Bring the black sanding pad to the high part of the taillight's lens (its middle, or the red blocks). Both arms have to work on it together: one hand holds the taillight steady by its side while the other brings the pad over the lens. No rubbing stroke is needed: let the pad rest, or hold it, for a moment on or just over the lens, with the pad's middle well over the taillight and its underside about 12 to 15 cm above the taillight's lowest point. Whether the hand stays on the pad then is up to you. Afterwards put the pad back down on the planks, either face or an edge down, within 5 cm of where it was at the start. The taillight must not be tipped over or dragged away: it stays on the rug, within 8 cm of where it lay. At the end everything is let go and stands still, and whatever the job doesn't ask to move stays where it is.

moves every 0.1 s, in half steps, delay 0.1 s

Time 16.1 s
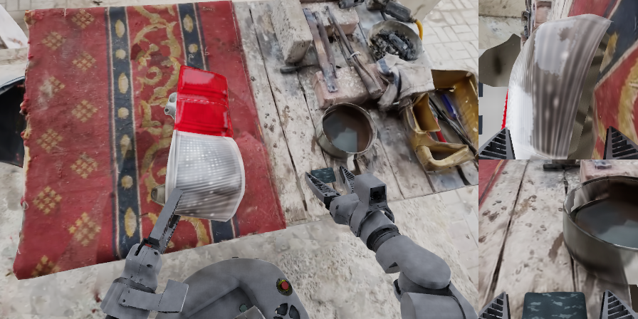C568 R574675311485565575598500520089e577625167 L482661287532520592494598481093e462600136 E500530

hold
R498500499500502500495 L500500500497502501495
R500500500500502500495 L500500500497500501495
R496500500500500500489 L499500502500500500489
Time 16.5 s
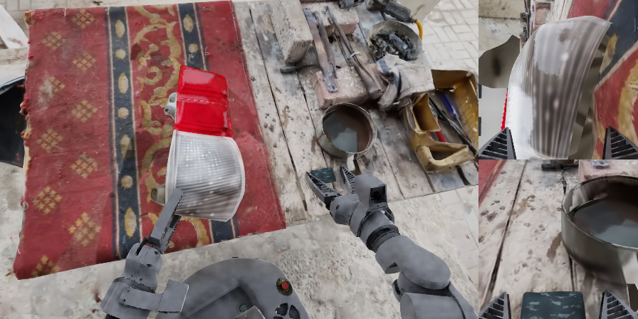C568 R574676311485565575598500519084e577625167 L482661287533522592493598480087e462600137 E500530

R497498501500500500489 L496500500501498498489
R500500500500500500489 L497500501500500500489
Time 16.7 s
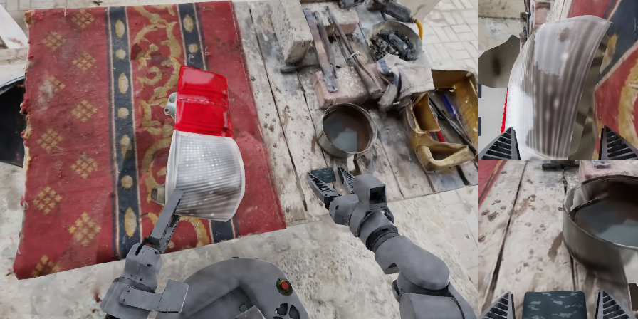C568 R573676311485565575598500519074e577625167 L482661287533521592493598480077e462600136 E500530

R500500500500500500489 L500500500500500500489
R502500501500500500489 L499498502500500500489
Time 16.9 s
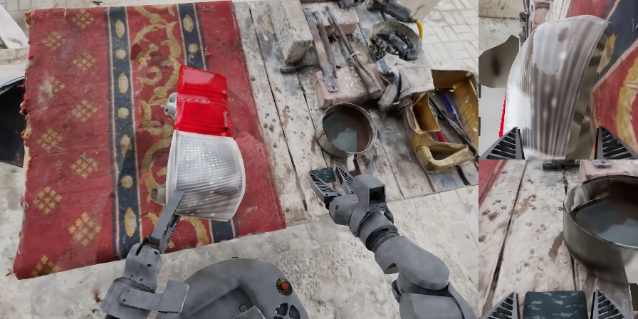C568 R573676311485565575598500519065e577625167 L482662287533521592493598480074e462600136 E500530

R502500501500500500489 L499498502500500500495
R502500501500500500489 L500498500500500500495
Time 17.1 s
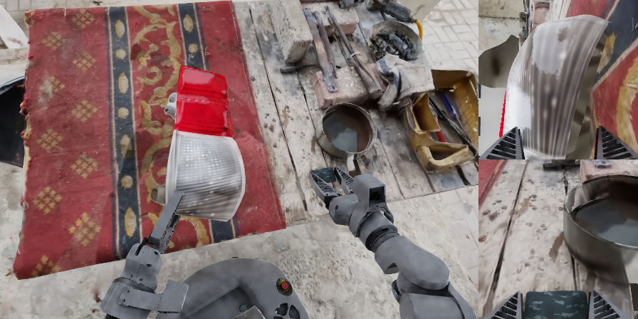C568 R573676311485565575598500520062e577625167 L482662287533521592493598480074e462600136 E500530

R502500501500500500489 L500498500500500500495
R502500501500500500495 L499498502500500500505
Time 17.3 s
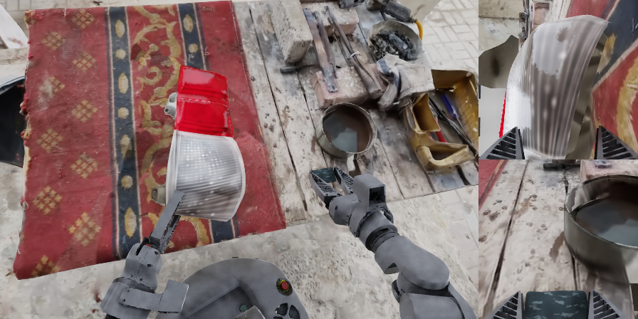C568 R573676311485565575598500520061e577625167 L482661287533522592493598480074e462600136 E500530

R502500501500500500495
R494472503500500500495
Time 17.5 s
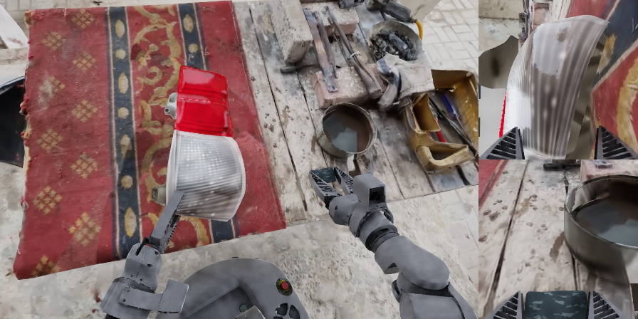C568 R573675311485565575598500520061e577625167 L482661287533522592493598480074e462600136 E500530

R484442505500500500505
R482440508
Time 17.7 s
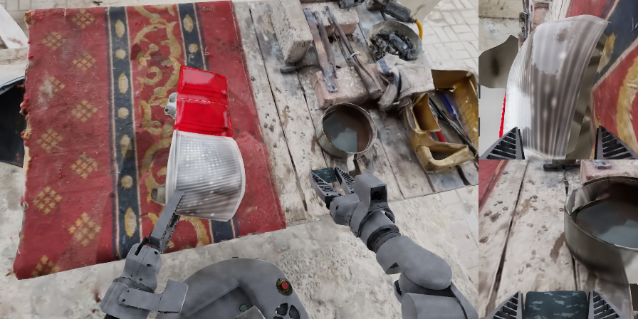C568 R572671311484565574598501520061e577624168 L482661287533522592493598480074e462600136 E500530

R473448512
R457450515501498498500
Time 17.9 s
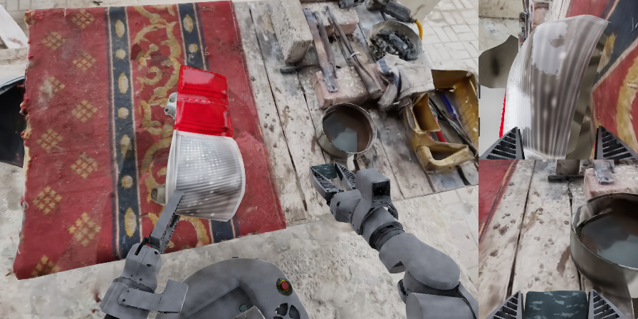C568 R570666312485565574598501520061e575623170 L482661287533522592493598480074e462600136 E500530

R446442518501496498500e488482530
R466464511e495490522
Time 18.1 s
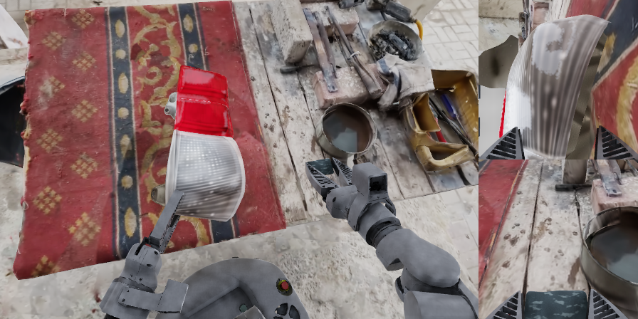C568 R564661313484565574598500521061e574622172 L482661287533522592493598480074e462600136 E500530

R464466512500494500500
R449462513500490500500
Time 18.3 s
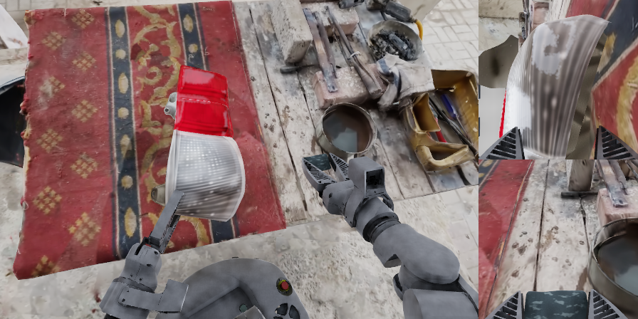C568 R562658314483565574597500522061e574621174 L482661287533522592493598480074e462600136 E500530

R438450516500490500500
R461466513
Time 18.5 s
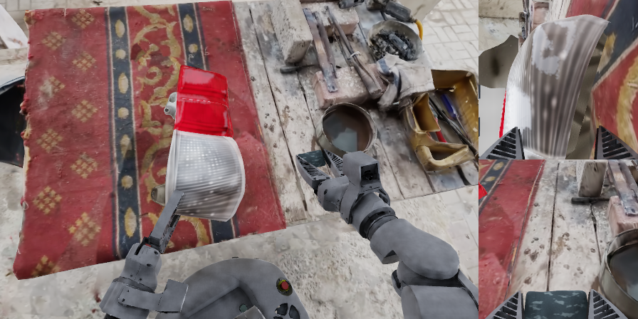C568 R556654315480565573597500526061e573619177 L482661287533522592493598480074e462600136 E500530

R461464513500494500500
R453460515500492500500
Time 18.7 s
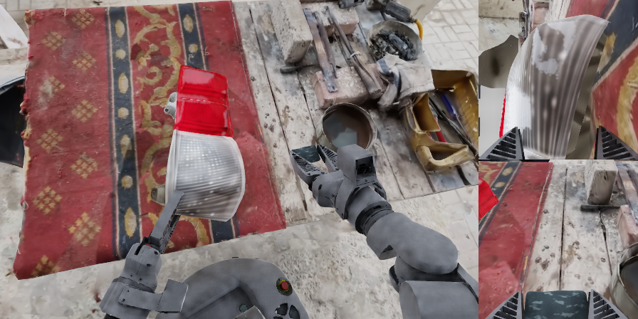C568 R552651316479565573596500528061e572617180 L482661287533522592493598480074e462600136 E500530

R444450519502490501500
R459466512500494500500
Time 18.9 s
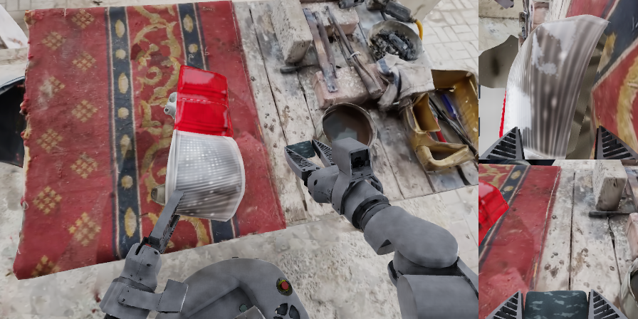C568 R547646318476565572595500531061e570615182 L482661287533522592493598480074e462600136 E500530

R456466510500492500500
R443460512500490500500
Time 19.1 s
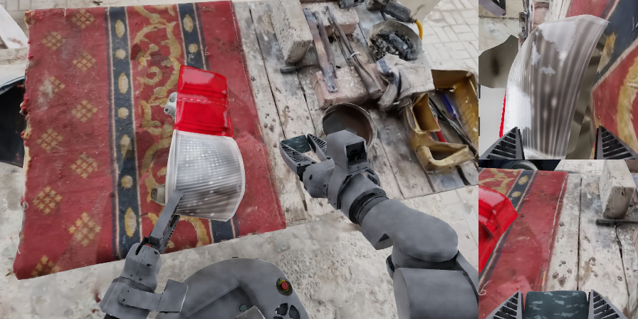C568 R544644319475565572594500533061e568612184 L482661287533522592493598480074e462600136 E500530

R437452515500490500500
R456466510500494500500
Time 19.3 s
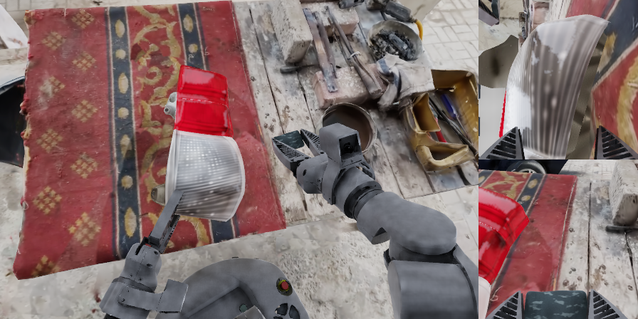C568 R538639320473565571593500536061e566609186 L482661287533522592493598480074e462600136 E500530

R450472511502494501500
R438476516500492500500
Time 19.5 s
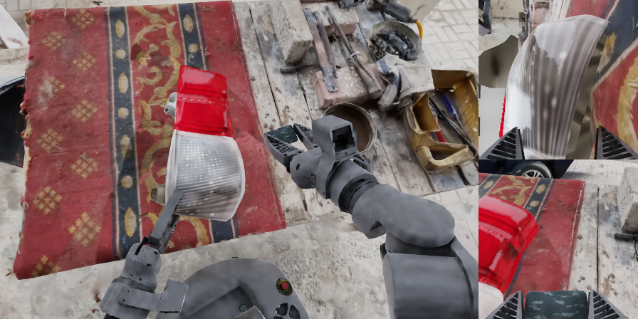C568 R535637321472565570593500537061e563605187 L482661287533522592493598480074e462600136 E500530

R427468521500490500500
R448474515502492501500
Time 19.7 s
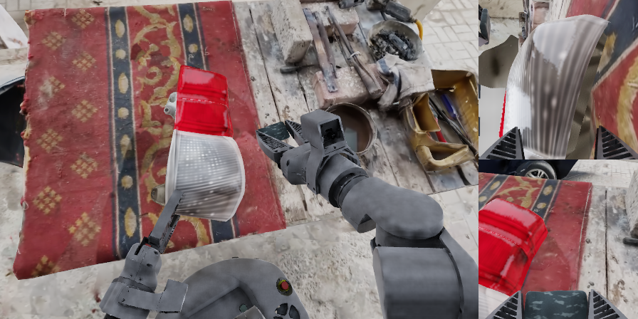C568 R528635323470566569591500540061e562602189 L482661287533522592493598480074e462600136 E500530

R447484514502492501500
R434494516500492500500
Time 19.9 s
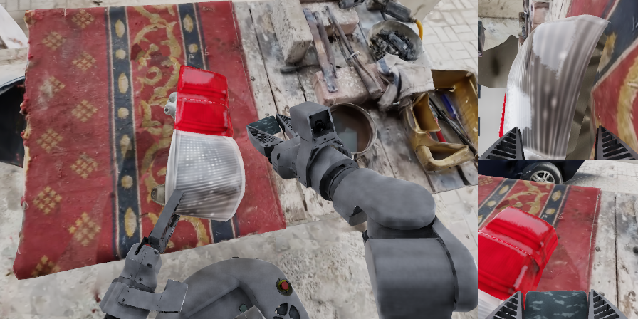C568 R524634324468565569591500542061e560599190 L482661287533522592493598480074e462600136 E500530

R419492519501490503500
R443490512501492503500
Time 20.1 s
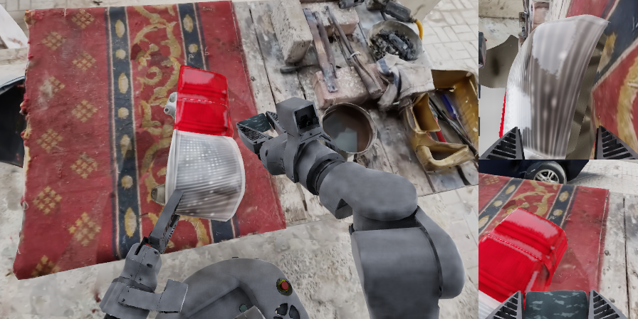C568 R517634326466565568589500545061e558596191 L482661287533522592493598480074e462600136 E500530

R445494513502492501500
R434500516500490500500
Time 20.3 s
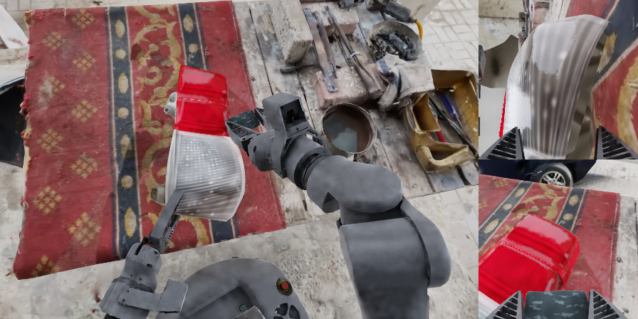C568 R513634327464565567588500547061e557593193 L482661287533522592493598480074e462600136 E500530

R425498515500490500500
R447492514502494501500
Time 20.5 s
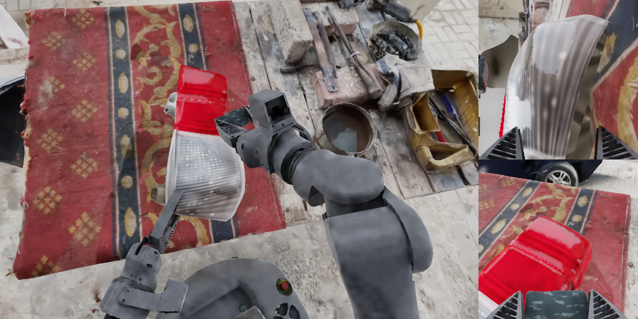C568 R506635328463566566587500550061e556589194 L482661287533522592493598480074e462600136 E500530

R453496510
R457504508
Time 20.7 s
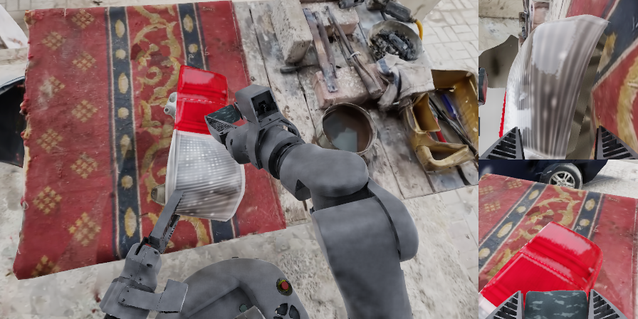C568 R503635330462565566586500550061e555586195 L482661287533522592493598480074e462600136 E500530

R456504505e501482514
R462500506501496503500e505486516
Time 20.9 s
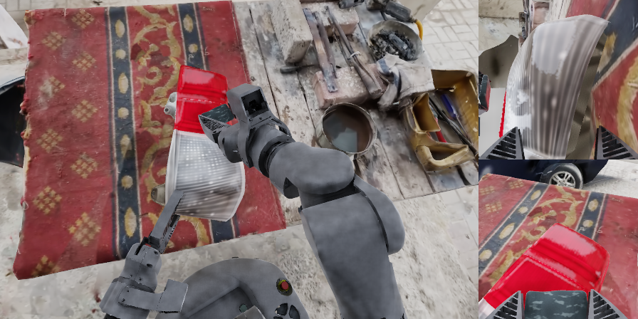C568 R497636329461565565586501551061e555584196 L482661287533522592493598480074e462600136 E500530

R484502512
R491504509
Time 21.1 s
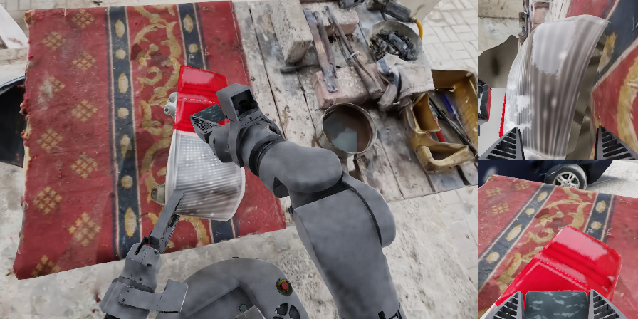C568 R495636330460565565585501552061e555583197 L482661287533522592493598480074e462600136 E500530

R495508504
R495512502
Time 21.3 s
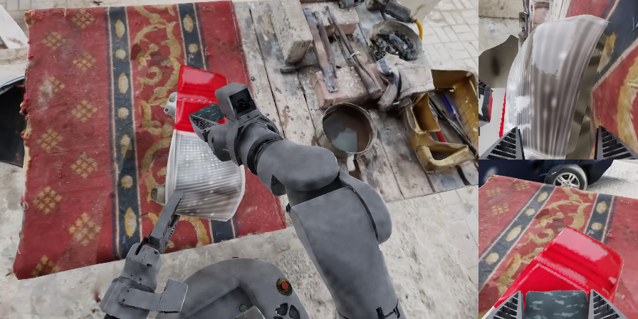C568 R495637331460565565585500552061e555582197 L482661287533522592493598480074e462600136 E500530

R496514500
R494518499e512512507
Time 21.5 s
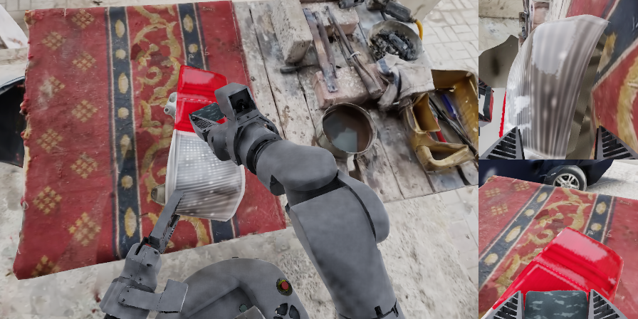C568 R495637331460564565586500552061e555583198 L482661287533522592493598480074e462600136 E500530

R495518497e514514508
R509518500
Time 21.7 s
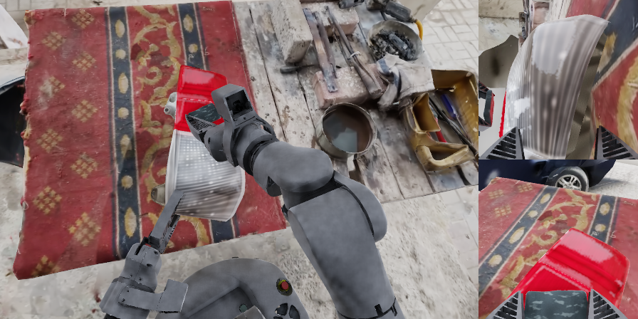C568 R494638331459564565585501552061e556584198 L482661287533522592493598480074e462600136 E500530

R505512498
R499508497
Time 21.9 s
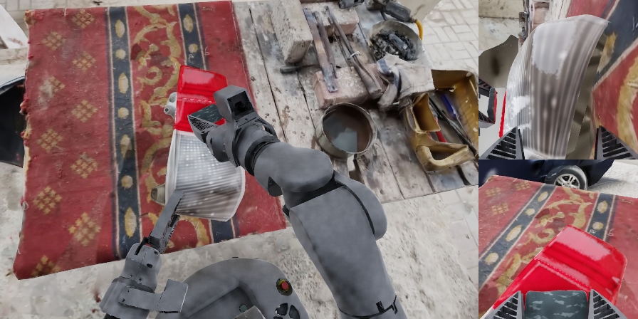C568 R495639331460564565586501552061e557584198 L482661287533522592493598480074e462600136 E500530

R499506497
R499506497
R499504497
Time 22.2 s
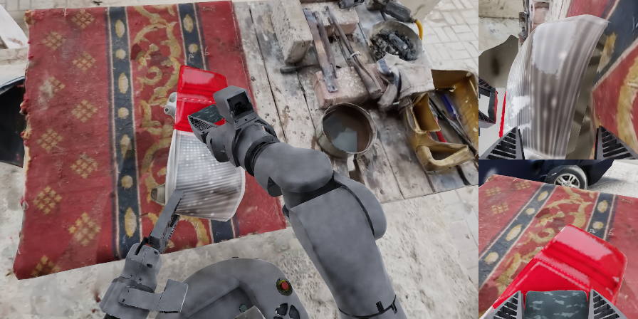C568 R495639331460564565585501552061e557584198 L482661287533522592493598480074e462600136 E500530

hold
hold
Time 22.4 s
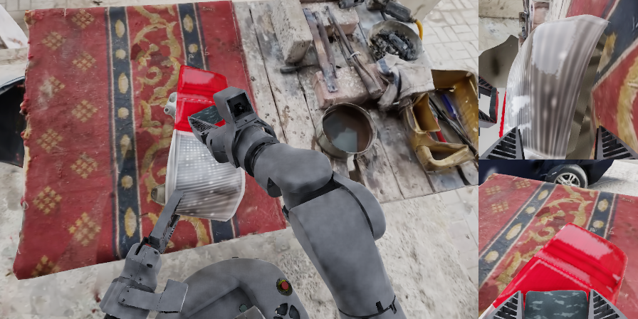C568 R495639331460564565585501552061e557584198 L482661287533522592493598480074e462600136 E500530

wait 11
R521478496
R544456490
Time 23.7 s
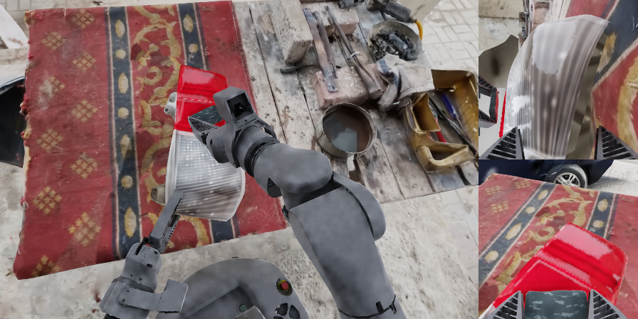C568 R495638330459564565585501553061e557586198 L482661287533522592493598480074e462600136 E500530

R571468492501506498500
R582490489499510497500
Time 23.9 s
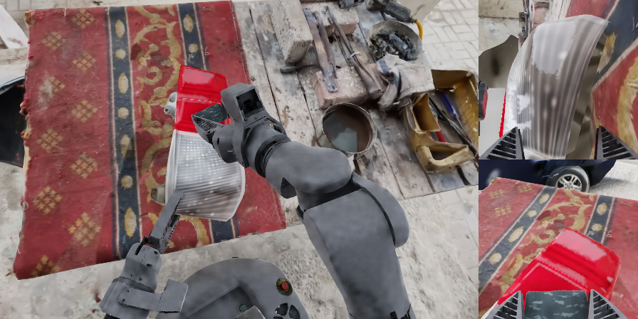C568 R501632329460564566586501552061e558589197 L482661287533522592493598480074e462600136 E500530

R580502483499510497500
R581504486499512497500
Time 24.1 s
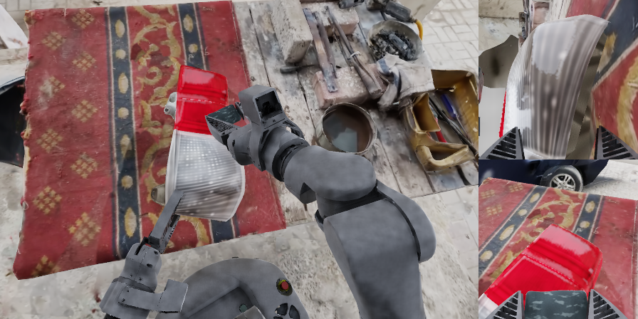C568 R508632327462564566587501549061e560593195 L482661287533522592493598480074e462600136 E500530

R583506487499512497500
R579504485501512498500
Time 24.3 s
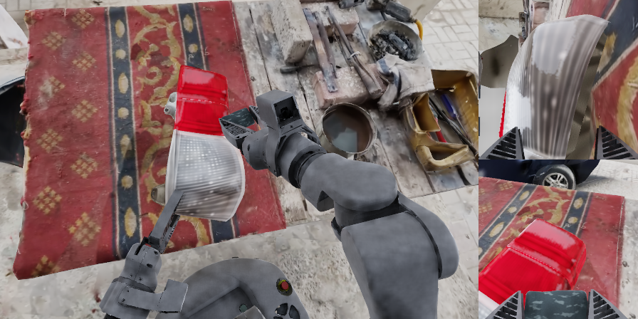C568 R515632325465565568589501546061e561598194 L482661287533522592493598480074e462600136 E500530

R581512486501512498500
R579522485500510500500
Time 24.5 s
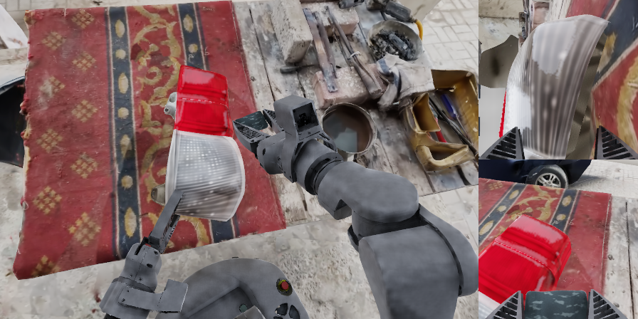C568 R523632324468564570591500542061e563601192 L482661287533522592493598480074e462600136 E500530

R570526482497510501500
R570534482498512499500
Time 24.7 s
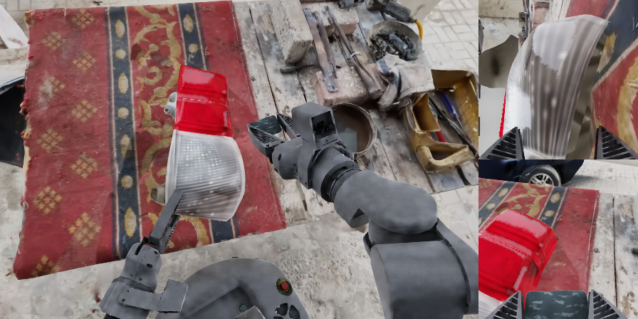C568 R530634323470565570592500539061e563604189 L482661287533522592493598480074e462600136 E500530

R561540481500510500500
R566544484500510500500
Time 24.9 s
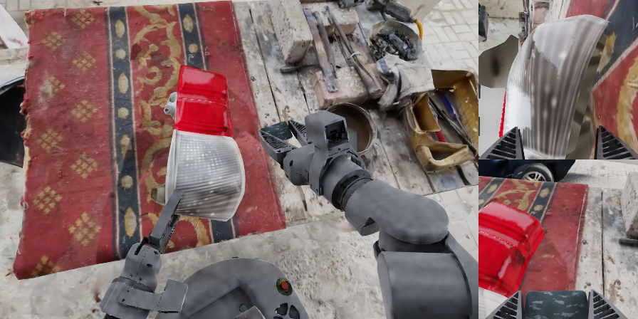C568 R535638320472564571593501536061e564607186 L482661287533522592493598480074e462600136 E500530

R570548486500512500500
R567550487499512497500
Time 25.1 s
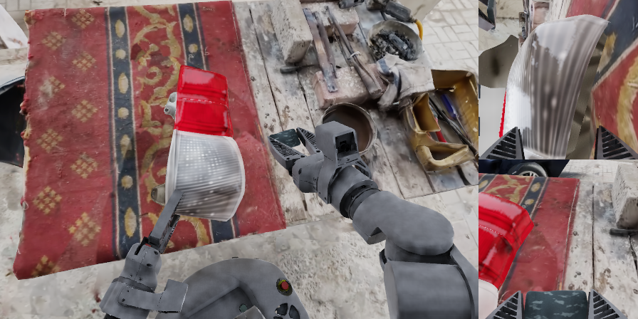C568 R542642319474564572595501532061e565610183 L482661287533522592493598480074e462600136 E500530

R564552488499512497500
R564550488501512498500
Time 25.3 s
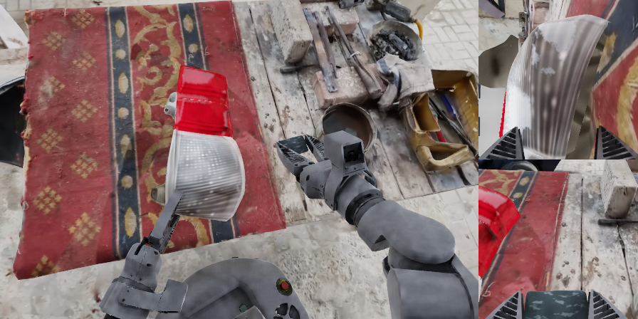C568 R547647318478565573596501529061e566612180 L482661287533522592493598480074e462600137 E500530

R562550487501510498500
R558550487500510500500
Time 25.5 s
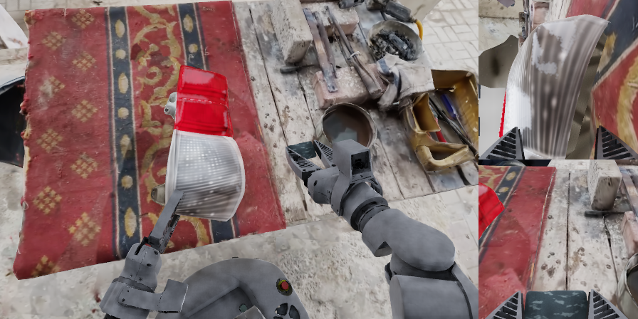C568 R554651316481565574597500525061e567615176 L482661287533522592493598480074e462600137 E500530

R558550487500508500500
R556550486500506500500
